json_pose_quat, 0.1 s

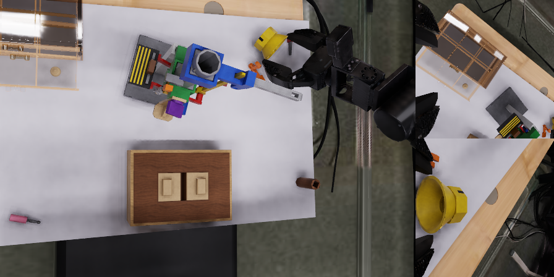R 544 -226 50, 50 51 -70, 71 -70 0, 82. L 480 358 326, 15 -32 -94, -82 -57 7, 65. Camera 292 202 876, 4 -30 -95, -1 -95 30
{"right": {"position": [0.544, -0.226, 0.050], "rotation": [0.151, -0.850, -0.357, -0.357], "gripper": 0.082}, "left": {"position": [0.480, 0.358, 0.326], "rotation": [0.112, 0.876, -0.449, 0.140], "gripper": 0.065}}

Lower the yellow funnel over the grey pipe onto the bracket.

{"right": {"rotation": [0.151, -0.850, -0.356, -0.358], "gripper": 0.078}, "left": {"position": [0.480, 0.359, 0.326]}}
